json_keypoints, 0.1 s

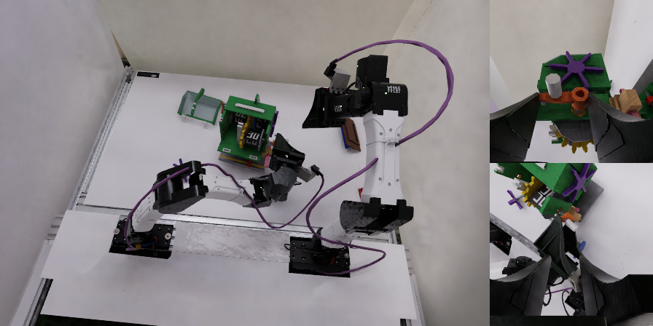R 303 -205 328, 41 57 -71, 40 -81 -42, 38. L 310 -133 199, 98 -18 -3, -3 1 -100, 61. Camera -161 -50 922, 47 3 -88, 10 -99 2
{"right": {"points": [254.5, -273.8, 413.3, 291.8, -181.4, 340.3, 315.1, -228.9, 315.5]}, "left": {"points": [192.3, -111.5, 202.4, 309.4, -132.2, 158.5, 311.5, -132.9, 239.9]}}

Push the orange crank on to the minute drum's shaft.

{"right": {"points": [254.3, -273.8, 413.4, 291.5, -181.2, 340.5, 315.0, -229.1, 315.4]}, "left": {"points": [192.2, -110.1, 203.3, 309.7, -131.4, 179.7, 310.7, -131.9, 220.3]}}
